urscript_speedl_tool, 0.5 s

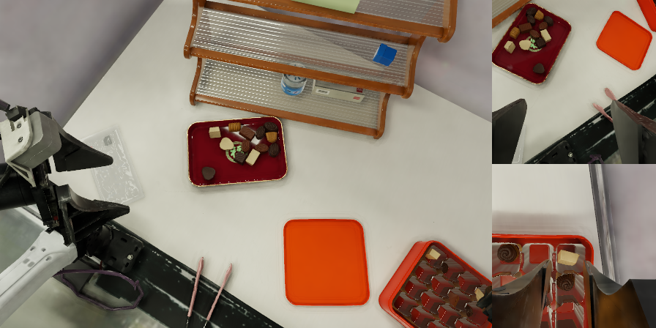R 497 657 -81, 55 69 47, 77 -19 -61, 31. L -193 442 96, 84 44 33, 46 -24 -86, 86. Camera 761, 0 96 27, 100 0 0

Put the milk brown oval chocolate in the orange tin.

speedl(in_tool([0.028, -0.109, -0.041, 0.12, -0.03, -0.08]), a=5) # right
rq_move(165) # right
speedl(in_tool([0.000, 0.000, 0.000, 0.00, 0.00, 0.00]), a=5) # left
rq_move(0) # left
